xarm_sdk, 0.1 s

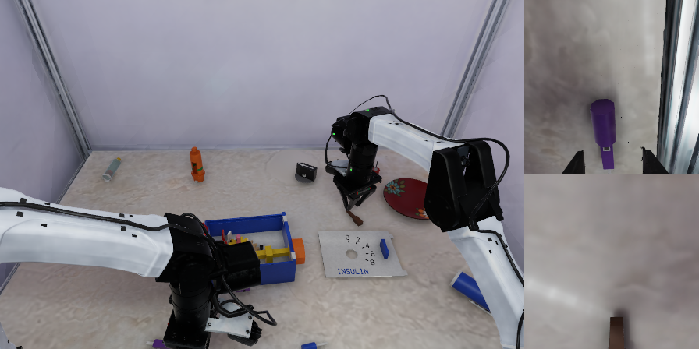R 459 -221 40, -1 -1 -100, 47 -88 0, 26. L 106 128 62, -2 9 -100, -99 11 3, 39. Camera -169 10 665, 77 0 -64, 0 -100 0
right.set_servo_cartesian([458.7, -221.0, 39.7, 179.8, 0.8, 28.0])
right.set_gripper_position(234)
left.set_servo_cartesian([105.7, 128.5, 61.6, 178.1, 4.7, -96.8])
left.set_gripper_position(348)

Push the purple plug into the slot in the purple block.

right.set_servo_cartesian([459.3, -220.6, 16.8, 179.9, 0.1, 28.0])
left.set_servo_cartesian([110.5, 124.6, 54.6, 179.7, 13.8, -95.4])
left.set_gripper_position(356)
